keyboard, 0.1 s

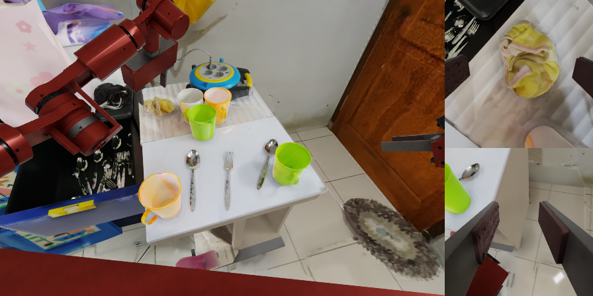R 378 347 314, -41 70 58, 87 10 49, 36. L -230 400 591, -28 91 30, 56 -10 82, 94. Base. Head 6 49. Camera 493, 0 75 66, 100 0 0

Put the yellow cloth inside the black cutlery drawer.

-
